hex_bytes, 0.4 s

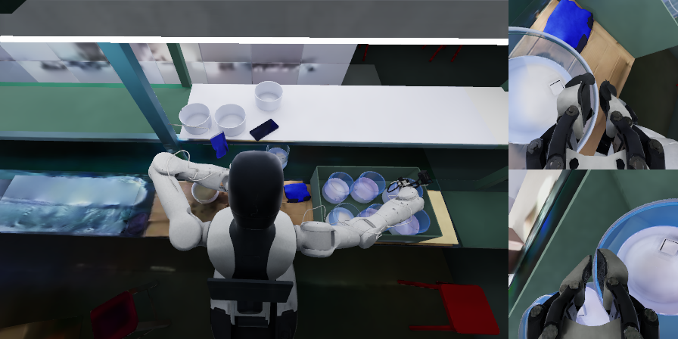R 837 1141 560, 39 56 73, 55 49 -67, 6. L 62 1114 489, 79 61 8, 42 -44 -80, 7. Camera 1356, -1 87 49, 100 1 0

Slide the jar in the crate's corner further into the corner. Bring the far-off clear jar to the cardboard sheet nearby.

7FF8017FE800800800FFF73877889980D8307FDFFF
